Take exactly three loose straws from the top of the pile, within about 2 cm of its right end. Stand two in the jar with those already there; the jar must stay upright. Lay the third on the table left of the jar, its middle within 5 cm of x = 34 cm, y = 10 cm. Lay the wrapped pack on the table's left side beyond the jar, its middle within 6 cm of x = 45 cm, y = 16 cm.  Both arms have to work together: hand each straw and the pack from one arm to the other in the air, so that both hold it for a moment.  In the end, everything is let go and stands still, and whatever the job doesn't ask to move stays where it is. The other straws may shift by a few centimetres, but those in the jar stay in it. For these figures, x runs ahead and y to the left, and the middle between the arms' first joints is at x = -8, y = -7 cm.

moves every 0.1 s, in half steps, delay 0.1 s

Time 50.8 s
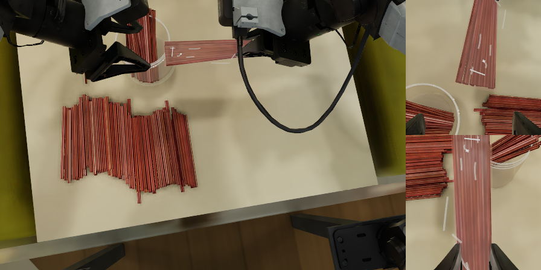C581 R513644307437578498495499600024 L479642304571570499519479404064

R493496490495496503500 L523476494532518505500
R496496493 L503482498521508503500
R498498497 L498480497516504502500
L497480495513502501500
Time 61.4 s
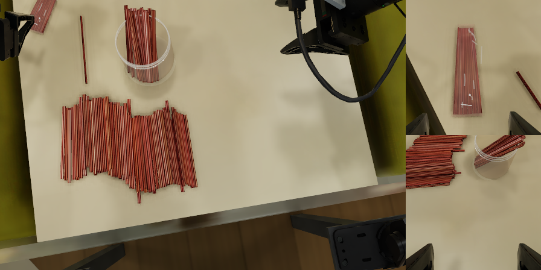C581 R526631308435576495493501600066 L421661327525573564594498465059

hold
hold
hold
hold
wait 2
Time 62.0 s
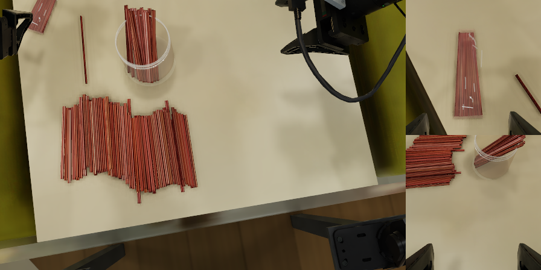C581 R526631308436576495493501600066 L421660327526572564594498465059

L500504500
L499506498
L501506497
L501506497
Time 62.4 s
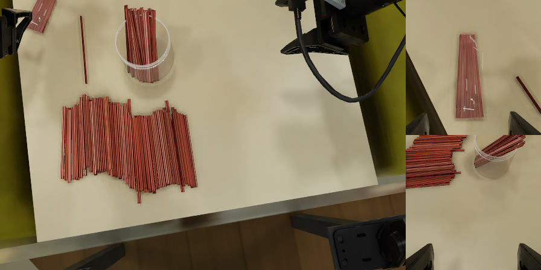C581 R526631308436576495493501600066 L420660328525572565594498465059

L501506497
L501506497
L501506497
L501506497
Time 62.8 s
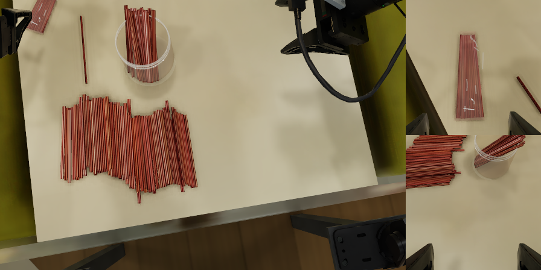C581 R526631308436576495493501600066 L420660328525572565594498465059

L501506497
L501506497
L502504499
hold
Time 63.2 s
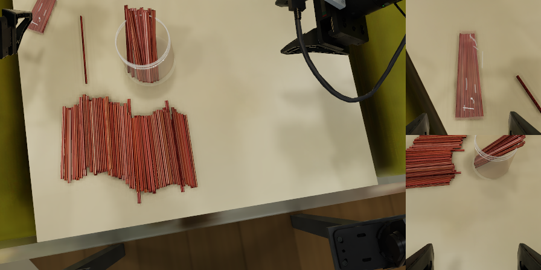C581 R526631308436576495493501600066 L420661327525572565594498465059

hold
hold
hold
hold
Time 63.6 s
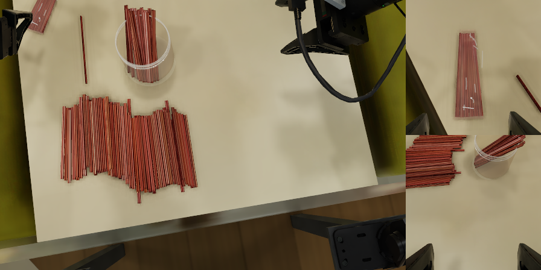C581 R526631308436576495493501600066 L420661327525572565594498465059

done
